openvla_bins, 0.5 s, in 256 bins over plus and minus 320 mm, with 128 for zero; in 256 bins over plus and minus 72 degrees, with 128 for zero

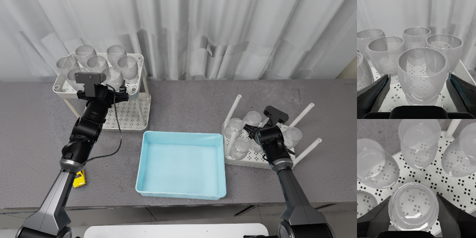R 328 75 829, 30 10 95, 81 50 -31, 60. L -233 -123 723, 4 -66 75, 100 5 -1, 83. Camera 852, 0 -52 -85

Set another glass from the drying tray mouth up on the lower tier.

128 119 112 132 127 130 127 139 150 110 120 160 116 215
